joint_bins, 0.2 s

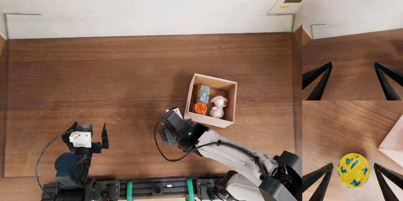R joints 44 85 38 -25 10 23, 224 -76 36, 32 10 -94, 32 -95 1, 95. L joints 0 2 7 -23 2 6, 226 241 158, 95 -3 -30, -6 -99 -10, 99. Camera 69 26 794, 36 -1 -93, -3 -100 0

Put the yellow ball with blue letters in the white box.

128 128 128 128 128 128 246 128 128 128 128 128 128 254
